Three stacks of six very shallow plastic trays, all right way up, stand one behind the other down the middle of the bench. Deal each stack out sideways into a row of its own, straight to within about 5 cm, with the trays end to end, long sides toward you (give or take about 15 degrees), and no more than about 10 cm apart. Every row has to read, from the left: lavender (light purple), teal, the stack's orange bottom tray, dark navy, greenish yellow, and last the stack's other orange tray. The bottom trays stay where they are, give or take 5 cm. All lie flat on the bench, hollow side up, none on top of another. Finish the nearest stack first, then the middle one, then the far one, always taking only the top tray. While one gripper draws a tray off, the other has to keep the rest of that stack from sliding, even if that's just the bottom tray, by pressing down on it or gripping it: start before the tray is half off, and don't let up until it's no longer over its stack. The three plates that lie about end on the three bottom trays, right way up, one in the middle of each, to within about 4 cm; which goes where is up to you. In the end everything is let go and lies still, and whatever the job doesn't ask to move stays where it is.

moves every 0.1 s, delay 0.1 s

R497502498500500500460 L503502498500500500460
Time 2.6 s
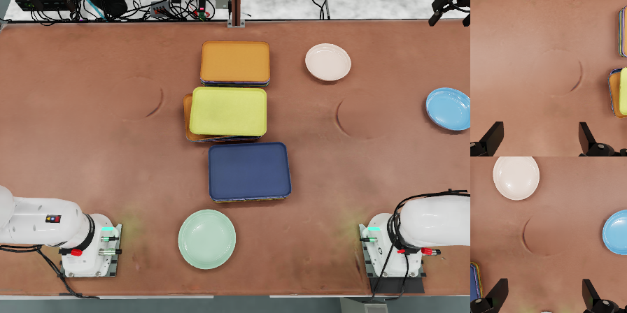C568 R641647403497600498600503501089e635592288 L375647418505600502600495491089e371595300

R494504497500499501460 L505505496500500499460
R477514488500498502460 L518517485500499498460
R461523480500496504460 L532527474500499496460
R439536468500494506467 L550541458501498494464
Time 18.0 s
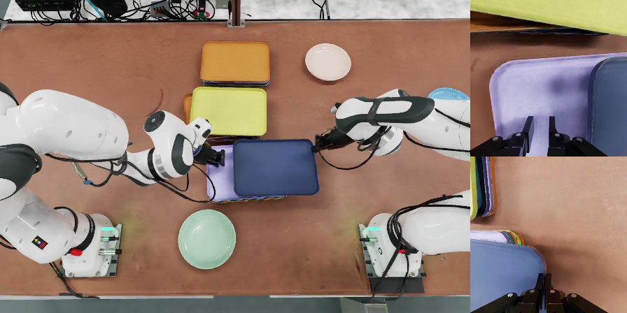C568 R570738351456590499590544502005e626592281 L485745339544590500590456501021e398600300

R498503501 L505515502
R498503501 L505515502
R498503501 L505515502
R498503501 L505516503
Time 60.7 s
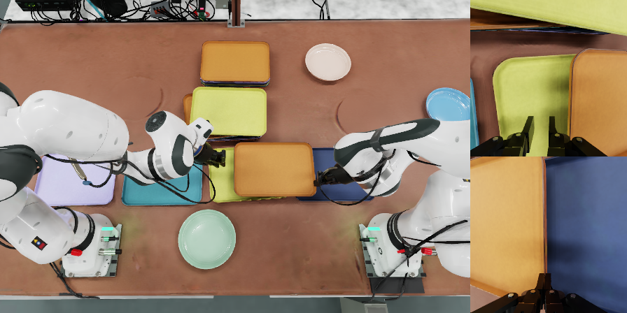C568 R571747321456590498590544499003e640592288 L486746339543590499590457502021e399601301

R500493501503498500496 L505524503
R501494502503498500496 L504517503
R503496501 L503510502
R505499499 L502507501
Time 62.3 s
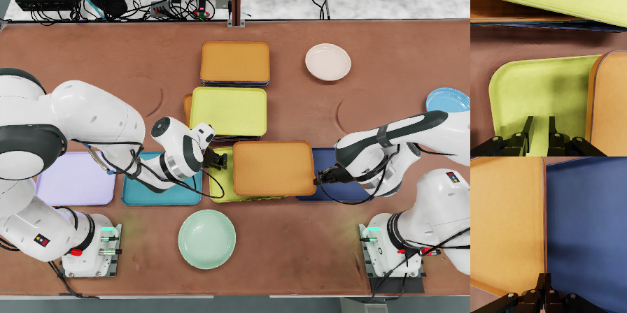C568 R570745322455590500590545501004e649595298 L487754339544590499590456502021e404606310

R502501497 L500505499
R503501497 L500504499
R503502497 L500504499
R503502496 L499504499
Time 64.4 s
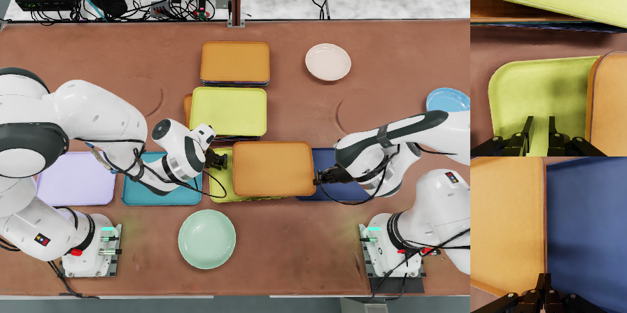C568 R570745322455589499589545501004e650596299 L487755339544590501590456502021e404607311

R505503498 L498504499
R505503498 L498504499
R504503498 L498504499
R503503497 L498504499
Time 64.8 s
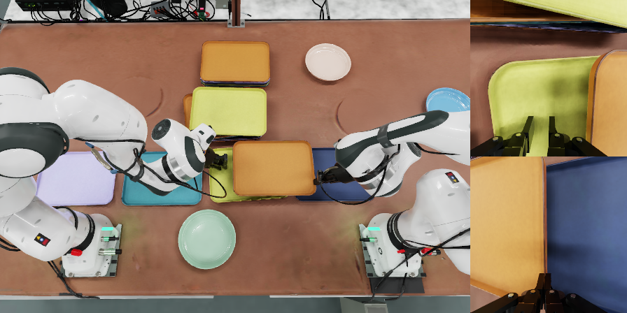C568 R570745322455589500589545501004e650596298 L487755339544590501590456502021e404607311

R503503496 L498504499
R502502497 L498504499
R502502497 L498504499
R502502498 L498504499
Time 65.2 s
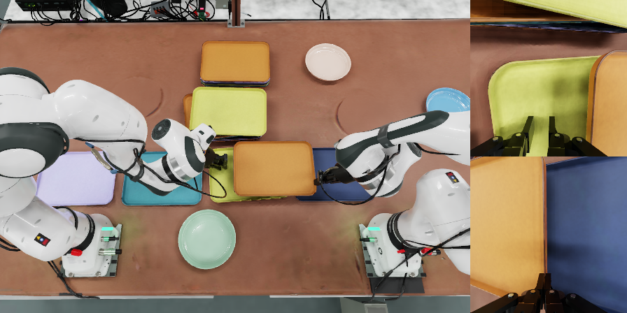C568 R571745322456590499590544501004e650596298 L487755339544590501590456502021e404607311

R502502498 L498504499
R501502498 L498504499
R501501499 L498504499
L498504499
L498504499
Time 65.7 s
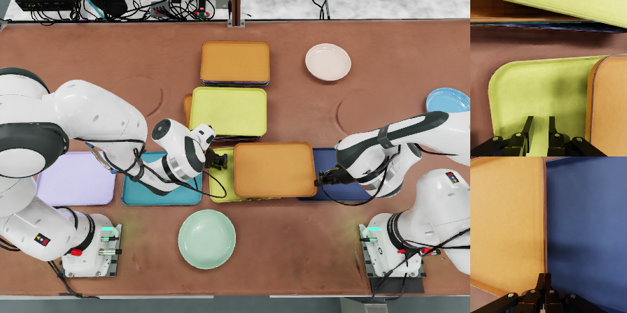C568 R571745321456590499590544501004e650596299 L487755339544590501590456502021e404607311

L498504499
R503495501 L498504499
R505489501 L498504499
R517486501e576555565 L498504499
R518480499498501504496 L498504499
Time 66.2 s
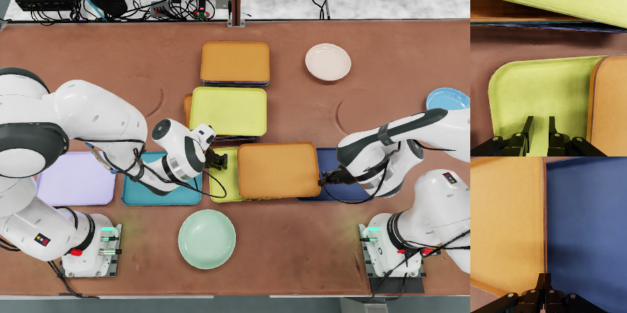C568 R579748320463593501593537503004e657600304 L487755339544590501590456502021e404607311

R522475506497502508496 L498504499
R531474516499504509496 L498504499
R543478518500505509496e609569461 L498504499
R551481515500505509496e587548431 L498504499
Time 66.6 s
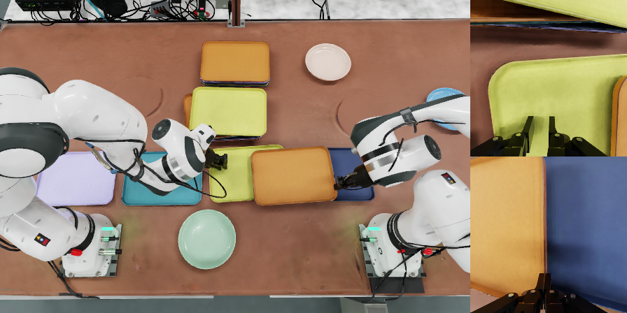C568 R593746318463593497593537505003e680614308 L487755339544590501590456502021e404607311

R558485515501505508496 L498504499
R564487520502505506496 L498504499
R568489527503506504496e502484419 L498504499
R575489528503507501496e480469435 L498504499
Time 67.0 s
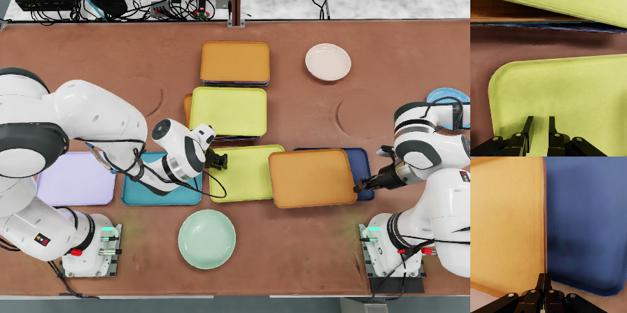C568 R607745315456590496590544503003e697623292 L487755339544590501590456502021e404607311

R500500500500500500496 L500500500
R500500500
R496500503
R497500504
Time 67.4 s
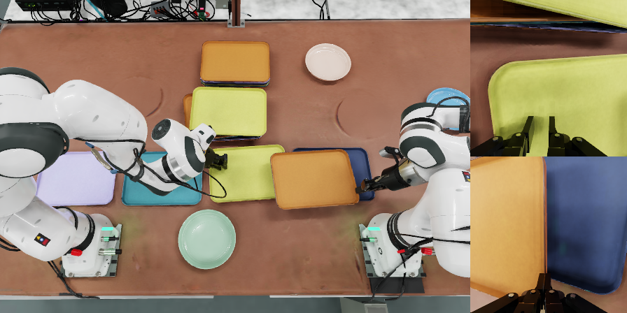C568 R606745314455589494589546506003e698624289 L487755339544590501590456502021e404607311

R497500504e495495504
R499501504e495495504
R499501504
R499501504 L499500498
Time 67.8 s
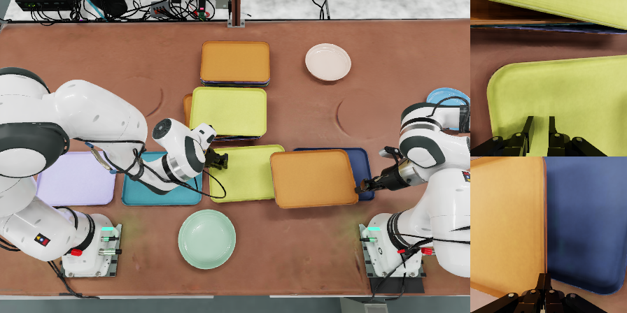C568 R606745314454589494589546505003e698624290 L487755340544590501590456502021e404607311

R499501504 L498500498
R500501504 L498500497
R500501503 L498500497
R502501501 L498500497
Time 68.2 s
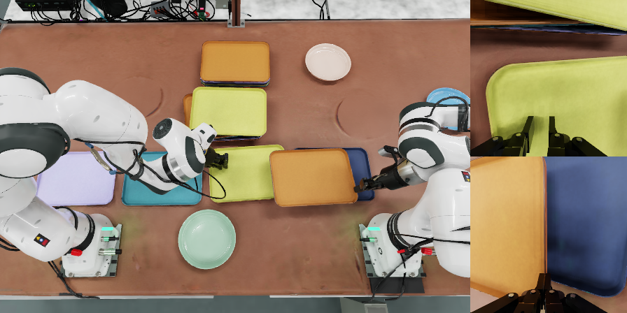C568 R605744315455589496589545504003e697624290 L488755340543590501590457502021e405607311

R503502499 L498500497
R503502498 L498500497
R503502498 L498500497
R502502498 L498500497
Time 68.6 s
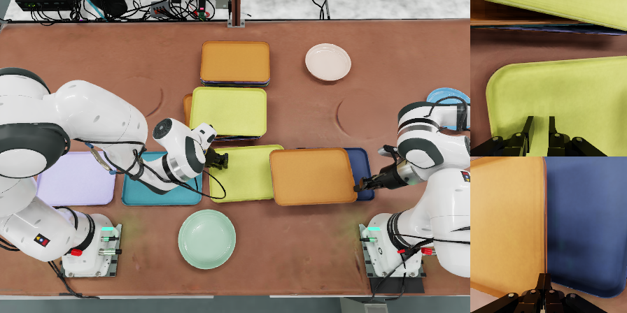C568 R605744315455589496589545503003e697623291 L488755340543590501590457502021e405607311

R501501498 L498500497
L498500497
L498500497
R499500498 L498500497
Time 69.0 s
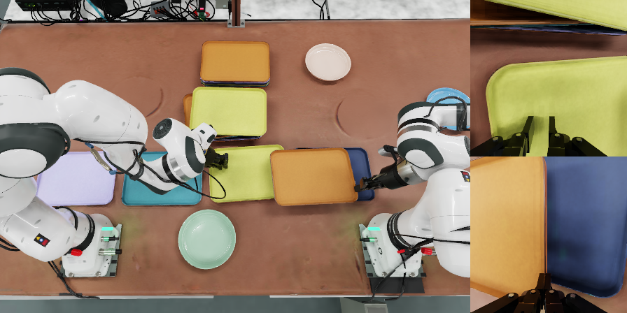C568 R606745315456590496590544503003e696622291 L488755340543590501590457502021e405607311

R499500498 L498500497
R500500498 L498500497
R500500498 L498501497
R500500498 L498502497
R500500498e489486497 L498503497
R499499499e485482498 L498503497
R499498501 L498504497
R500500500 L500500500
hold
L500499500
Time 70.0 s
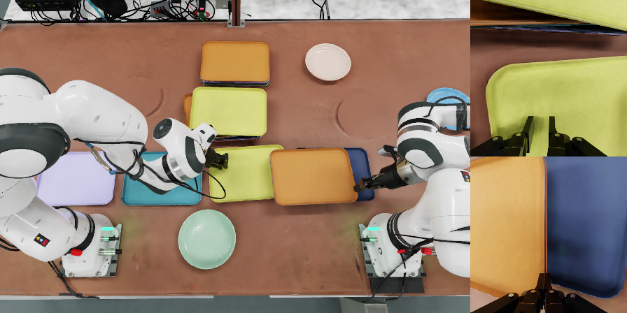C568 R606745316456590496590544503003e696622291 L488755340543590501590457502021e405607311

hold
L498499499
Re500500500 L498499499
Re500500500 L498499499
